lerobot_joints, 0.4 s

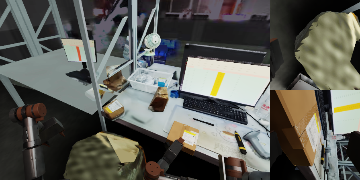R joints -61 94 25 -80 -51 119 13, 569 -232 77, 74 -64 -23, 5 -29 96, 72. L joints -115 -107 75 -120 23 120 -26, 587 443 109, 31 -1 -95, 61 -76 21, 72. Torso joints 503. Base. Camera 146 1 721, 83 0 -55, 0 -100 -1
{"right_j1.pos": -60.6, "right_j2.pos": 93.6, "right_j3.pos": 24.6, "right_j4.pos": -80.1, "right_j5.pos": -51.5, "right_j6.pos": 118.7, "right_j7.pos": 13.3, "right_grip.pos": 100, "left_j1.pos": -114.7, "left_j2.pos": -107.1, "left_j3.pos": 74.6, "left_j4.pos": -120.0, "left_j5.pos": 22.6, "left_j6.pos": 119.6, "left_j7.pos": -26.4, "left_grip.pos": 100, "t1.pos": 503.0, "forward.pos": 0.0, "left.pos": 0.0, "turn_left.pos": 0.0}

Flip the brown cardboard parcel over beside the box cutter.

{"right_j1.pos": -61.8, "right_j2.pos": 92.1, "right_j3.pos": 9.3, "right_j4.pos": -70.3, "right_j5.pos": -52.7, "right_j6.pos": 115.7, "right_j7.pos": 17.6, "right_grip.pos": 100, "left_j1.pos": -114.7, "left_j2.pos": -107.1, "left_j3.pos": 74.6, "left_j4.pos": -120.0, "left_j5.pos": 22.6, "left_j6.pos": 119.6, "left_j7.pos": -26.4, "left_grip.pos": 100, "t1.pos": 503.0, "forward.pos": -0.2, "left.pos": 0.1, "turn_left.pos": 0.0}
